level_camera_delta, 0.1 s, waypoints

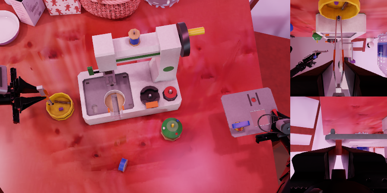R 365 937 311, -16 51 85, -98 0 -19, 8. L -306 966 384, 91 37 17, -19 0 98, 20. Camera 1106, 0 93 36, 100 0 0

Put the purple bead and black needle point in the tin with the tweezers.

R500500500499501500492 L501507500500500500490
